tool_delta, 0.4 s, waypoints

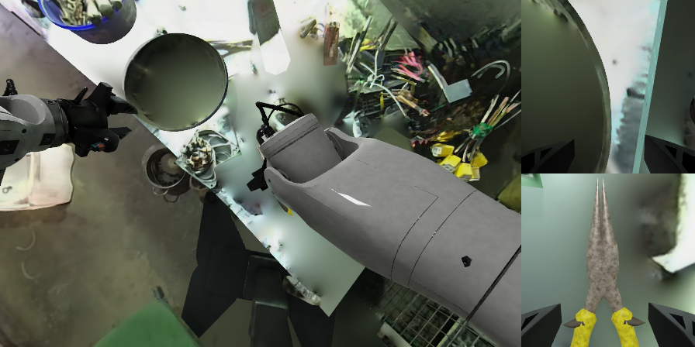R 33 554 83, -9 99 14, 85 0 53, 49. L -292 527 189, 25 91 34, -52 42 -74, 51. Camera 621, -1 99 14, 100 1 0

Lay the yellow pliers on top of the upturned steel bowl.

R506497553500500500497 L500500500500500499501
